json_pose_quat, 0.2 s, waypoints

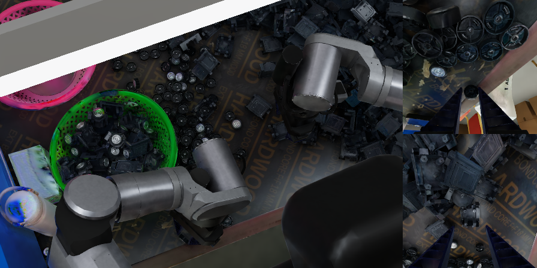R 351 -166 58, 1 0 -100, -99 10 -1, 54. L 221 126 17, -12 29 -95, -92 -39 0, 29. Camera 100 142 1211, 25 -11 -96, -41 -91 0
{"right": {"position": [0.351, -0.166, 0.058], "rotation": [0.001, -0.669, 0.743, -0.004], "gripper": 0.054}, "left": {"position": [0.221, 0.126, 0.017], "rotation": [0.088, -0.824, 0.544, 0.133], "gripper": 0.029}}

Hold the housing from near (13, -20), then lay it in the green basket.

{"left": {"position": [0.217, 0.129, 0.016], "rotation": [0.050, -0.831, 0.549, 0.080], "gripper": 0.028}}
